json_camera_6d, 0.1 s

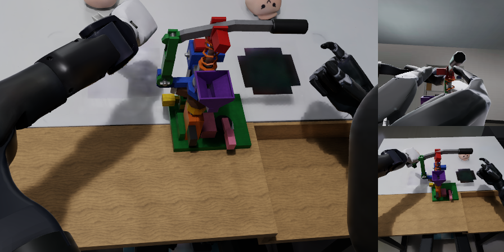R 240 -121 758, -70 -30 -65, -7 -87 48, 30, tips -4 95 168, -4 143 185, -16 93 120, -33 96 122, -55 97 120. L -122 -167 866, -50 19 85, 63 -59 50, 17, tips 0 114 157, 0 155 167, 8 104 106, 27 105 107, 46 109 110. Camera 849, 13 -54 -83
{"right": {"position": [0.240, -0.121, 0.758], "rotation": [0.715, -0.382, -0.586, -0.071, -0.873, 0.482], "gripper": 0.030, "thumb": [-0.004, 0.095, 0.168], "index": [-0.004, 0.143, 0.185], "middle": [-0.016, 0.093, 0.120], "ring": [-0.033, 0.096, 0.122], "little": [-0.055, 0.097, 0.120]}, "left": {"position": [-0.122, -0.167, 0.866], "rotation": [-0.597, -0.782, -0.180, 0.627, -0.595, 0.502], "gripper": 0.017, "thumb": [0.000, 0.114, 0.157], "index": [0.000, 0.155, 0.167], "middle": [0.008, 0.104, 0.106], "ring": [0.027, 0.105, 0.107], "little": [0.046, 0.109, 0.110]}}

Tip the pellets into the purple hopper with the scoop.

{"right": {"position": [0.240, -0.121, 0.758], "rotation": [0.714, -0.381, -0.587, -0.069, -0.873, 0.482], "gripper": 0.035, "thumb": [-0.004, 0.096, 0.168], "index": [-0.004, 0.142, 0.185], "middle": [-0.016, 0.093, 0.120], "ring": [-0.033, 0.096, 0.122], "little": [-0.055, 0.097, 0.120]}, "left": {"position": [-0.104, -0.200, 0.803], "rotation": [-0.574, -0.799, -0.179, 0.656, -0.580, 0.483], "gripper": 0.000, "thumb": [0.000, 0.114, 0.157], "index": [0.000, 0.155, 0.167], "middle": [0.008, 0.104, 0.106], "ring": [0.027, 0.105, 0.107], "little": [0.046, 0.109, 0.110]}}
